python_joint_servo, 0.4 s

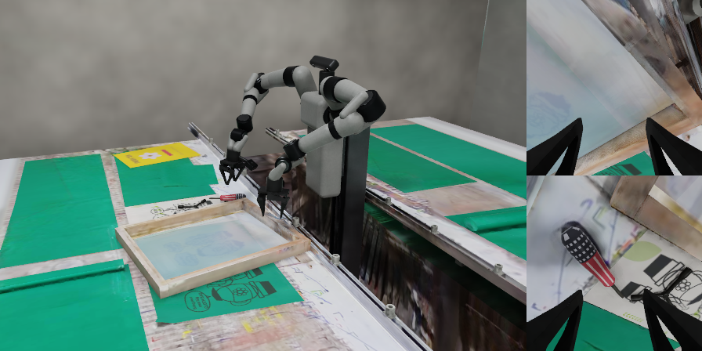R joints -64 61 -84 -127 -28 22 -64, 350 -122 106, 11 -2 -99, 75 66 7, 59. L joints -62 85 -84 -129 -26 10 -56, 308 256 107, 8 5 -100, -85 52 -4, 60. Camera 860 1706 818, -32 -88 -34, -94 34 0
right.servo_j([-1.109, 1.062, -1.464, -2.219, -0.482, 0.388, -1.114])
right.gripper.move(0.059)
left.servo_j([-1.077, 1.480, -1.467, -2.256, -0.456, 0.179, -0.982])
left.gripper.move(0.060)

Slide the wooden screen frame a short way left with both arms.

right.servo_j([-1.120, 0.951, -1.457, -2.103, -0.614, 0.093, -1.123])
right.gripper.move(0.060)
left.servo_j([-1.073, 1.531, -1.464, -2.150, -0.630, -0.122, -0.886])
